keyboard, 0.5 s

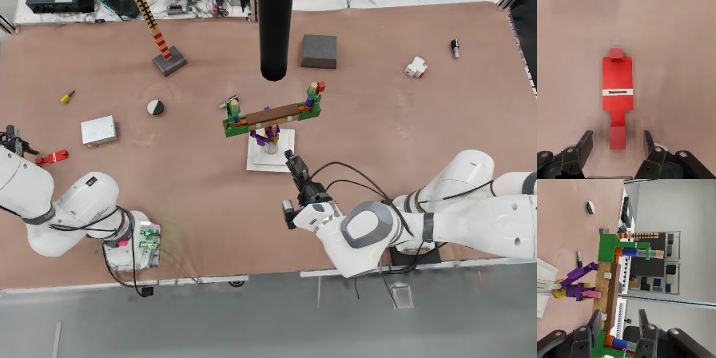R 58 778 295, -41 25 88, -15 -97 20, 44. L -947 1143 425, 23 97 8, 34 0 -94, 58. Camera 1164, 0 96 29, 100 0 0

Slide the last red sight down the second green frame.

L> d1 f1 x40
